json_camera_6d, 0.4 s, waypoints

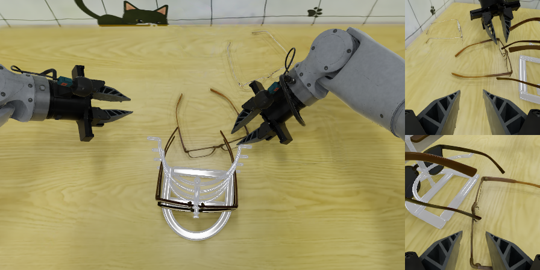R 73 2 849, -69 55 47, -37 -83 43, 26. L -149 -53 804, 79 2 61, 22 92 -32, 25. Camera 849, 0 -32 -95
{"right": {"position": [0.073, 0.002, 0.849], "rotation": [-0.625, -0.121, -0.772, -0.366, -0.827, 0.426], "gripper": 0.026}, "left": {"position": [-0.149, -0.053, 0.804], "rotation": [0.573, -0.386, -0.723, 0.222, 0.922, -0.317], "gripper": 0.025}}

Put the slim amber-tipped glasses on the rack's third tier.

{"right": {"position": [0.070, 0.010, 0.856], "rotation": [-0.633, -0.121, -0.764, -0.362, -0.827, 0.431], "gripper": 0.016}, "left": {"position": [-0.149, -0.053, 0.804], "rotation": [0.572, -0.386, -0.724, 0.223, 0.922, -0.317], "gripper": 0.026}}
